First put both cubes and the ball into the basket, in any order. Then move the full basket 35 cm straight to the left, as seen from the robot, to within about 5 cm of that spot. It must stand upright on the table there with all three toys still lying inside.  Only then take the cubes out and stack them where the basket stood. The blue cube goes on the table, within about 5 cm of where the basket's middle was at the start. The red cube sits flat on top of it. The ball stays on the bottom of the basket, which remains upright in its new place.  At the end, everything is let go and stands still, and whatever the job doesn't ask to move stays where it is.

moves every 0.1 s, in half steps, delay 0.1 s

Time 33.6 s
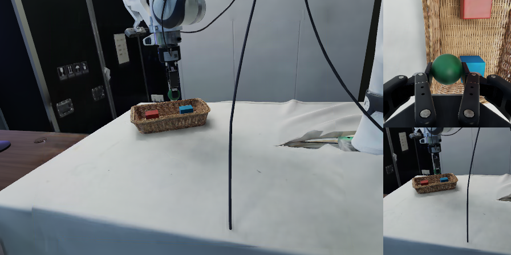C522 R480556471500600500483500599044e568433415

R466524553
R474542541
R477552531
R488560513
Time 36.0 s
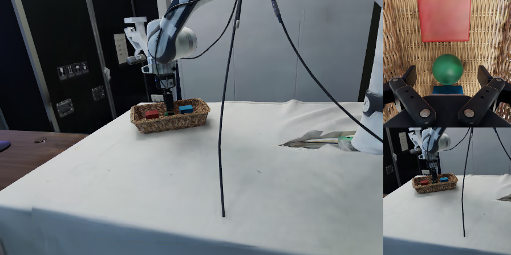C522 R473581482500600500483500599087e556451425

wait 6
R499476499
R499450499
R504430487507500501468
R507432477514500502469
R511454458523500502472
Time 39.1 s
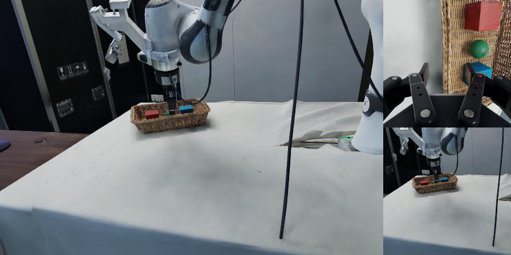C522 R478564457494592539485460591055e564431396

hold
hold
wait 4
R500520503
R500540506
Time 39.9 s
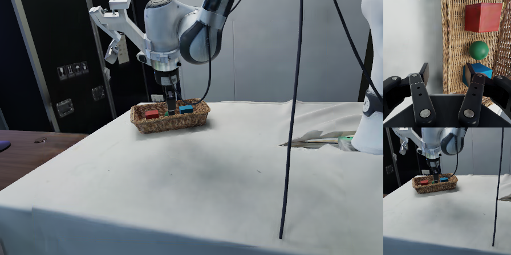C522 R477564457494592539484460590055e563431397

R499536504
R496528507
R496516510
R498524511
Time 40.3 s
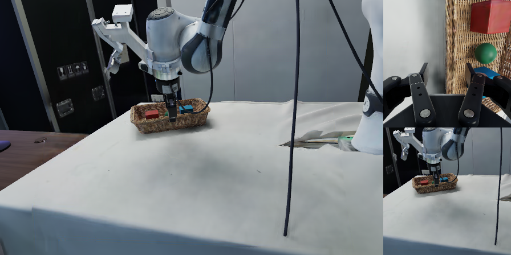C522 R477571459494592539485460590055e559435397

R498526509
R496516504
R496510504
R497510506
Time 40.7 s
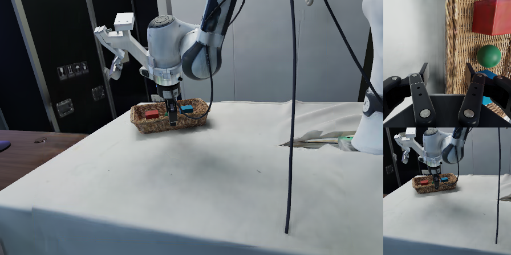C522 R477575460494592539484460590055e557438398

R499514507
R499514504
R499508501
R497504500499500501460
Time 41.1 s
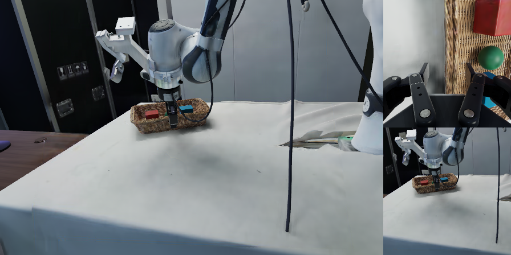C522 R477578461494592539484460590055e555439399

R499500501499500501460
R500500500497500500460
R500500500499500499460
R499500499500500500467
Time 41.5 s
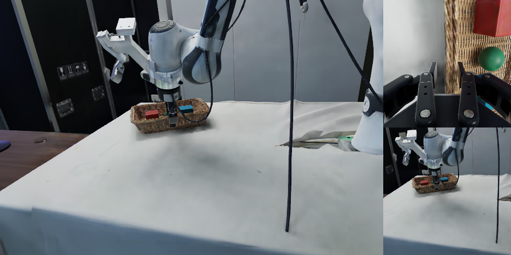C522 R477578461493592539485461591028e555439399

R501498499500500500476
R503502494500500500486
R501502496500500500486
R503502497500500500486
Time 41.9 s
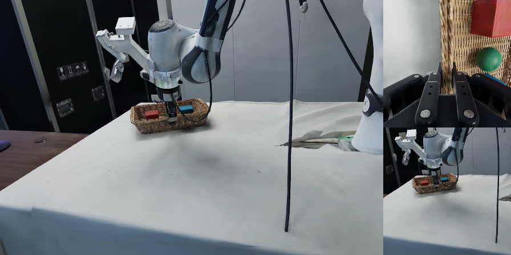C522 R477578462493592539485461591014e555439399

hold
hold
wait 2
R501486499503500500490
R500468497507500501490
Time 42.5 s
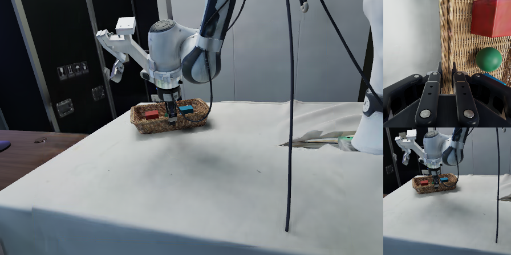C522 R477578461493592539484460590014e555439399

R496456486507500501490
R492450476507500501490
R487464461
R483474450
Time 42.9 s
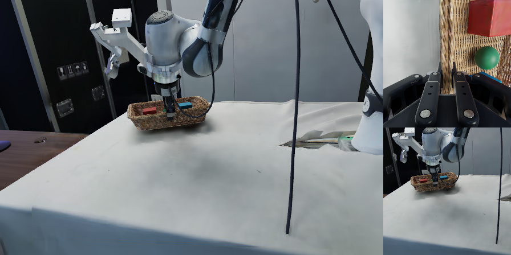C522 R475571457492590542484457589013e558436394

R480484439
R479486440
R479488443
R479492443
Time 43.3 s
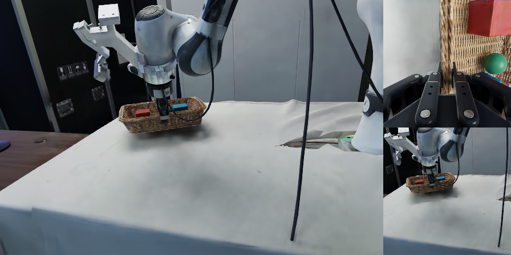C522 R472569444492590543484457589013e559434389

R479492440
R477492439
R477492442
R476494443
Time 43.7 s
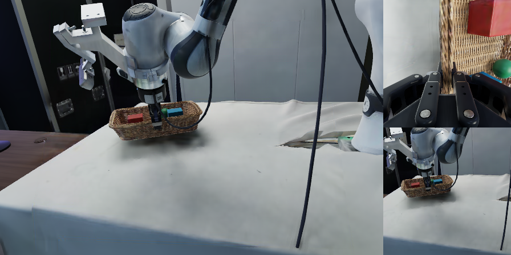C522 R468569430492590543484457589013e559434384

R476494443
R475494442
R476492440
R476494440
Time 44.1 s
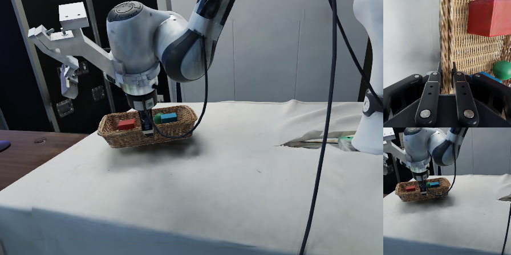C522 R464569417492590543484457589013e559435380

R477494442
R476494440
R476494440
R476492440
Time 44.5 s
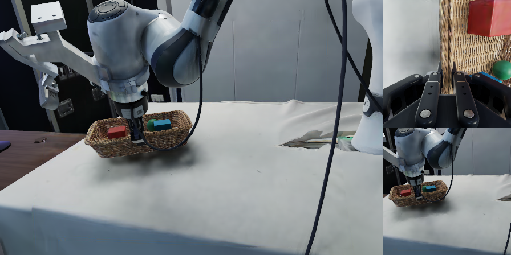C522 R460569403492590543484457589013e558437375

R476494440
R476494440
R476498440
R476502443
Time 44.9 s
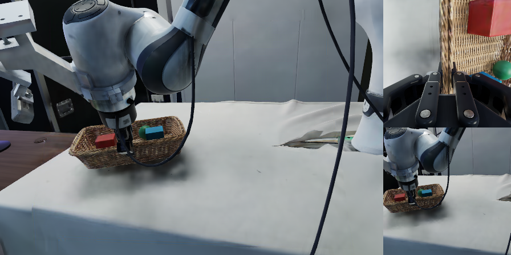C522 R455569390492590543484457589013e556440371

R483500468
R485504478
R488508481
R486510474
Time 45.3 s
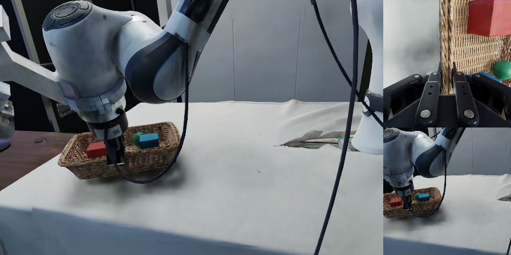C522 R453571382493590543484457589013e554443368

R491514481
R493512493497502500490
R493510502
R492510500496500499490
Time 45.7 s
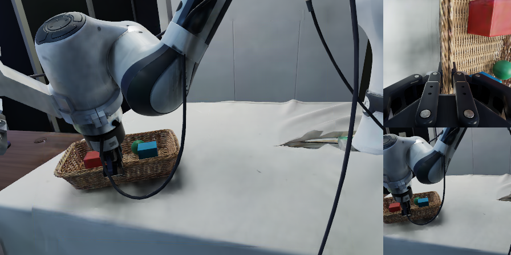C522 R452575378493590542485457589013e552446366

R493504499
R494504497497500500490
R496506502497500500490
R496510502496500499490
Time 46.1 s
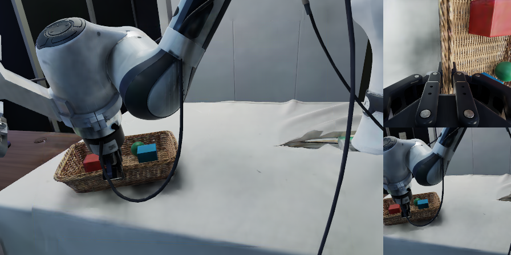C522 R452577377493591541485459590013e551448366

R496508502496498499537
R496504502497500500537
R494504503499500501535
R497500503500500500526
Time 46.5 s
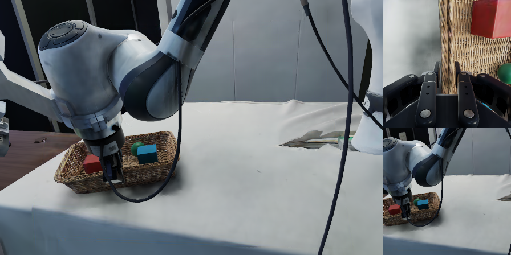C522 R451578377494592539484461591028e551448367

R496496502500500500517
R497496503500500500508
R497496503
hold
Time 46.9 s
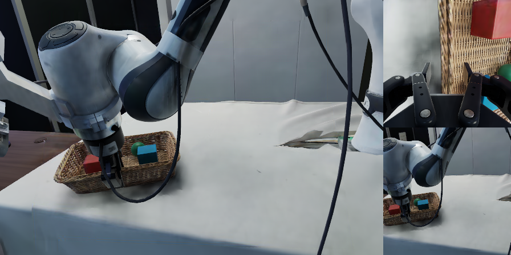C522 R451578378493592539485461591050e550448367

hold
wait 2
R502476489
R503450479
R507434474
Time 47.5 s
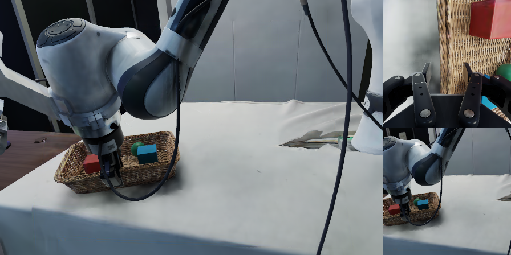C522 R451576377493592539484461591050e551447367

R510438480
R514462496496518502500
R513472506492534506500
R512478516492538506526
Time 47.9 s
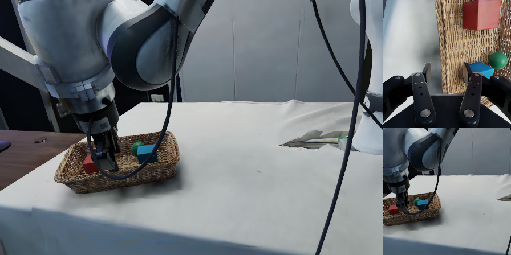C522 R453564373496593537493463592050e556441368

R512480519492536506526
R515488519492538506523
R512490522490538508514
R511494524492536506505
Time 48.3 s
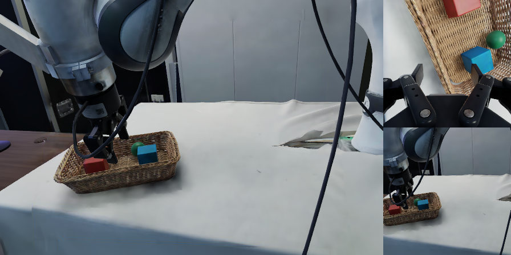C522 R455560377501595532521469593073e558438370

R512496522492536506500
R512496522492538506500
R512498522490538508500
R510498522490538508500
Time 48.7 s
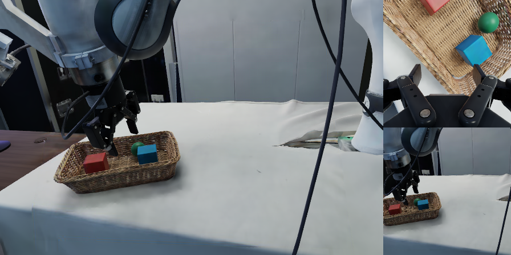C522 R458559382505597525547476585076e559437373

R510500522490536508500
R511502521492536506500
R510500522490538508500
R508502524490538508500
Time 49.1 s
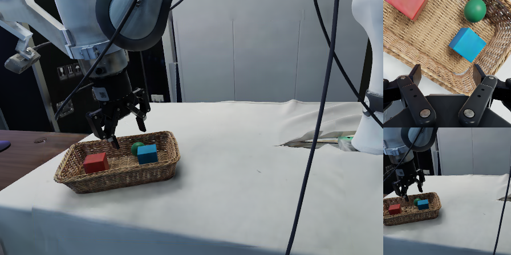C522 R460559386506598517570484570076e560435376

R508504524490538508500
R511506524492536506500
R510508522492536506500
R510508522493536507500
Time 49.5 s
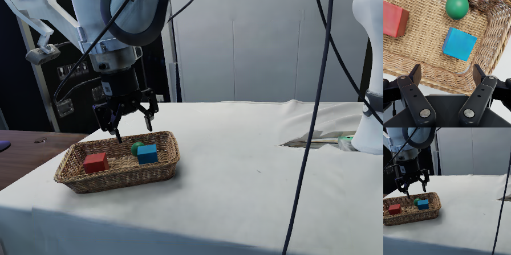C522 R462560391505599509587491549076e561433378

R507510520493530507500
R506510514495522506500
R505510510496518504500
R503508511497518503500
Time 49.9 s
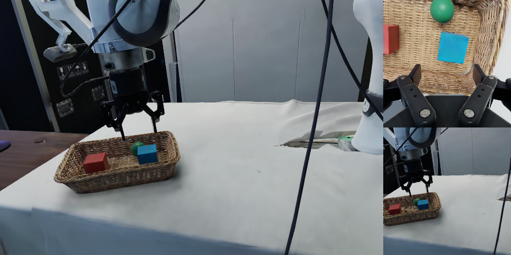C522 R463562395502600503595497531076e562433380

R505510510497516503500
R505510510496516504500
R502510510496514504500
R502506507499508501500
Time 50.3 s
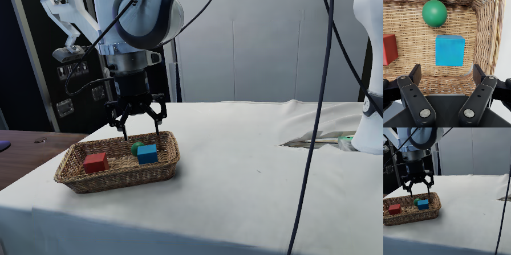C522 R464563397501600500598499519076e562433381

hold
hold
hold
hold
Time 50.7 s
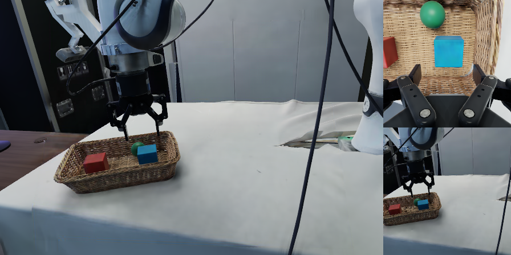C522 R464564397500600500599500517076e562432381

hold
hold
hold
hold
R502520507500500500512
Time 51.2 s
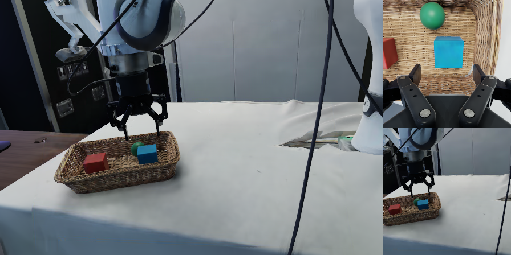C522 R464564397500600500599500517076e561433381

R505540515500500500512
R505536513499500501509
R502530504
R500522497
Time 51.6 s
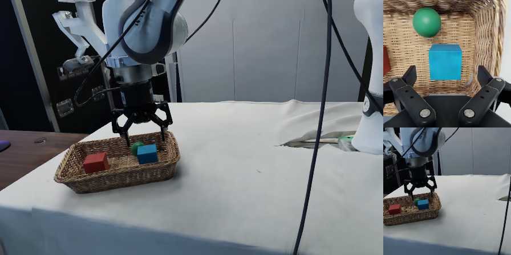C522 R465570400500600501599499517087e558435381

R501530499
R500532503
R499520499
R497512497
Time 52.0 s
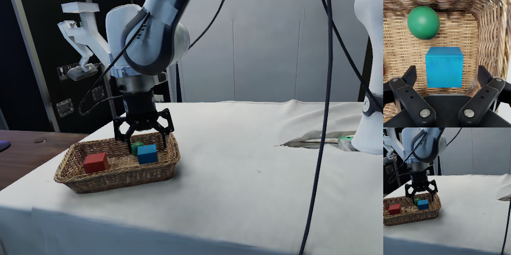C522 R465576400500600501599500517087e556438381

R497514497
R499518499
R499516499
R500510497
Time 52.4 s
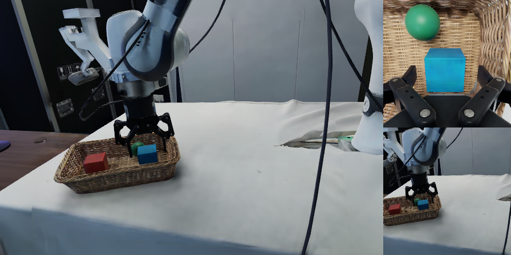C522 R465579400500600501599500517087e555439381

R499504499500500500460
R499502499500500500460
R499502499500500500460
R500502500500500500460
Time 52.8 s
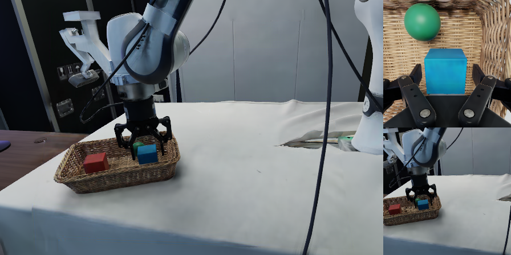C522 R465580400500600501599500517069e554440381

R500500500500500500460
R500500500500500500460
R500500500500500500460
R500500500500500500460
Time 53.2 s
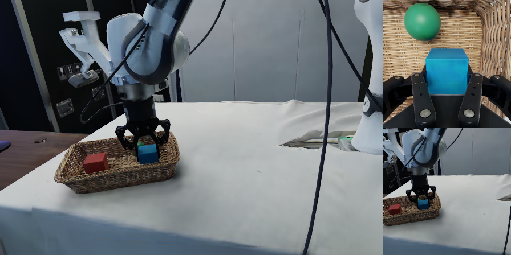C522 R465580400500600501599500517051e554440381

R500474500500500500460
R500448500
R505426507
R508426512
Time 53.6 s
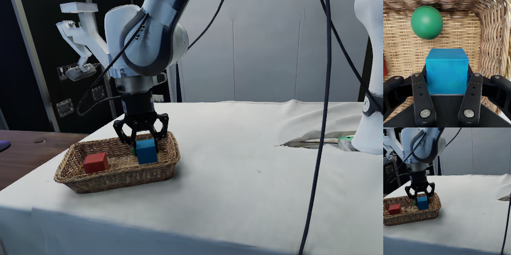C522 R464573400500600501599500517051e557437381

R509442532
R506452544
R508466556
R510476563
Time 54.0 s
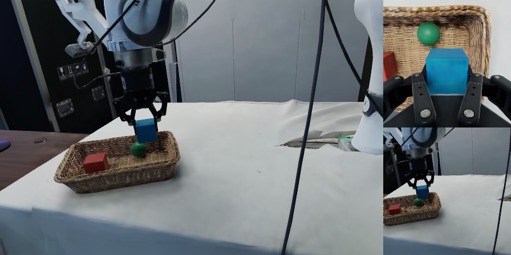C522 R465561407500600501599500517051e562432384

R509490568
R507496566
R506502565
R506508565
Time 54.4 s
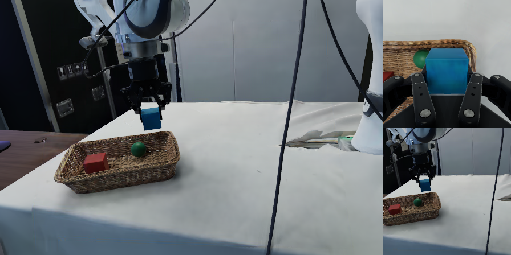C522 R467559421500600501599500517051e563431388

R506512565
R505512566
R503510565
R504510563
